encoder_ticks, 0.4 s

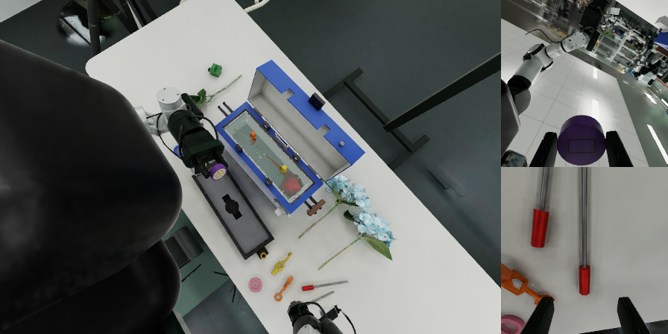R joints -1 -74 30 -92 -66 44 -63, 151 -465 54, -3 0 -100, -22 -98 0, 61. L joints -3 22 -9 -99 122 79 -13, 201 37 295, 2 -98 20, 89 -7 -45, 45. Camera 202 -124 894, 12 18 -98, 82 -58 0
2037,1200,2391,999,1293,2549,1329,61,2010,2299,1950,921,3436,2944,1900,45

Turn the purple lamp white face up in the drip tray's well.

2018,1231,2380,924,1238,2543,1378,62,2010,2299,1950,923,3437,2944,1901,34
